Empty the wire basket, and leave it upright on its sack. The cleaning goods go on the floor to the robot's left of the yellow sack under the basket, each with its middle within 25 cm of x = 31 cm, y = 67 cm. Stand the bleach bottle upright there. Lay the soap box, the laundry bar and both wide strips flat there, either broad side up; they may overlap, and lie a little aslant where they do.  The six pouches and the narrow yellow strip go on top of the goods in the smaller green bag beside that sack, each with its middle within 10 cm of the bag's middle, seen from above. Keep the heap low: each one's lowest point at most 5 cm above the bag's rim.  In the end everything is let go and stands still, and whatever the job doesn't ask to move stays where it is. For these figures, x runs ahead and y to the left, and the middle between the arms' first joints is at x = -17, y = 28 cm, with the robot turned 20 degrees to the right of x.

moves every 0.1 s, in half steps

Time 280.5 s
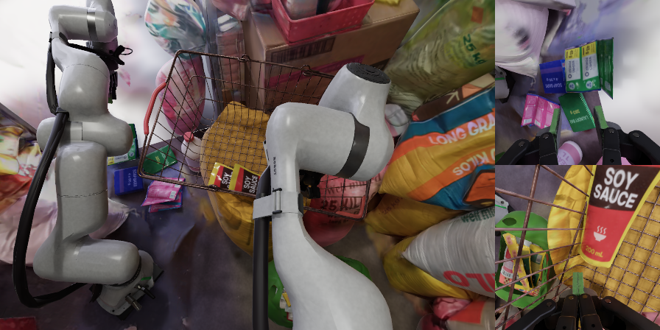C565 R531664308482596479482517597000e523616207 L367721422487582444490555583043e393661345

R493512500
R493510500
R493506500
R494500499
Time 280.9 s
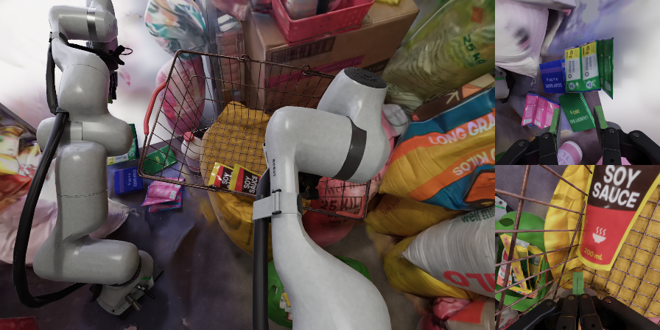C565 R530666308482596479482517597000e523616206 L367721422487582444490555583043e393661345

R494496499
R494494499
R494494499
R494494499
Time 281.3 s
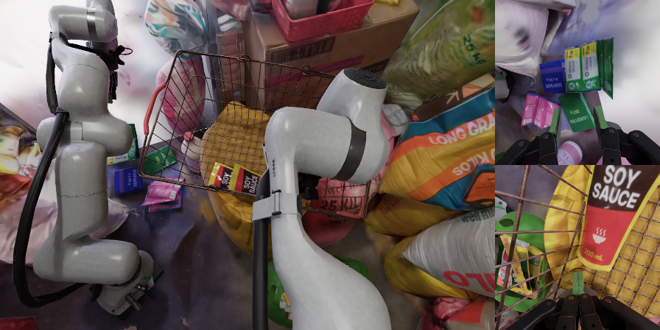C565 R530666308482596480482517597000e523615206 L367721422487582444490555583043e393661345

R496496501
hold
hold
hold
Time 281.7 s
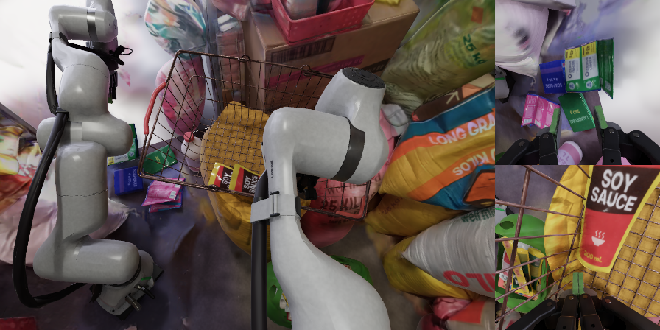C565 R529666308482596480484517597000e523615206 L367721422487582444490555583043e393661345

hold
hold
hold
hold
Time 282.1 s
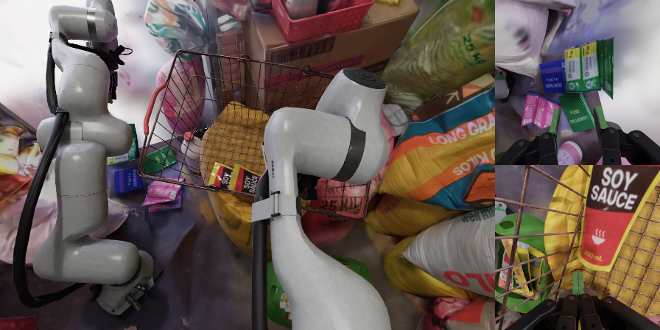C565 R530666308482596480484517597000e523615206 L367721422487582444490555583043e393661345

hold
hold
R500506500492506488500
R502512499489512476500
R503524498485514467500
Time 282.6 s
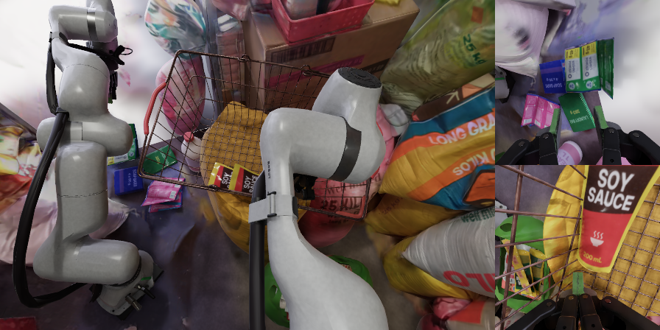C565 R529666308485597479489519597000e522615206 L367721422487582444490555583043e393661345

R507536500480514460500
R508546504484510470500
R511550509488506479500
R517548510493502486500
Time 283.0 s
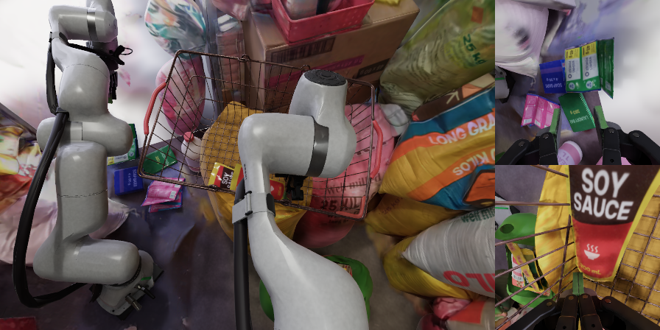C565 R528672308495596474497526597000e521616208 L367721422487582444490555583043e393661345

R520542511495500489500
R517534508496500491500
R517532508496500491500
R506530515496500491500
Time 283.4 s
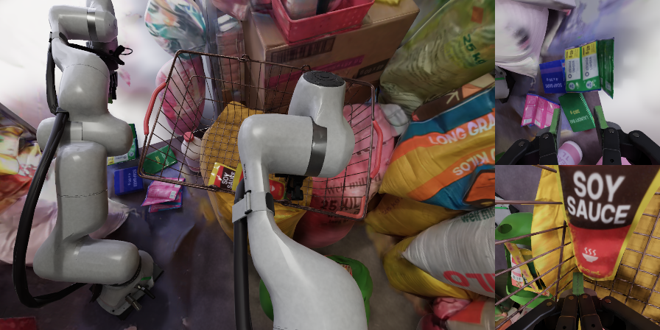C565 R528672308495596474497526596000e521616208 L367721422487582444490555583043e393661345

R497528524496498491500
R487528531496498491500
R477526540497498492500
R467524547497498492500
